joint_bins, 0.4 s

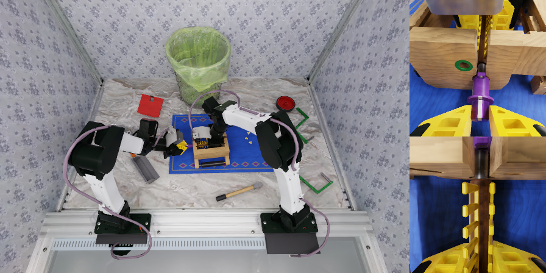R joints 35 124 91 -50 -15 -60, 328 -21 26, -7 27 -96, 99 11 -4, 15. L joints -13 109 40 17 55 45, 314 93 33, 15 -88 -46, -98 -18 2, 13. Camera -112 -2 853, 50 0 -87, 0 -100 -1

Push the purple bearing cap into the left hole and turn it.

128 128 128 128 128 128 0 128 128 128 129 128 128 0
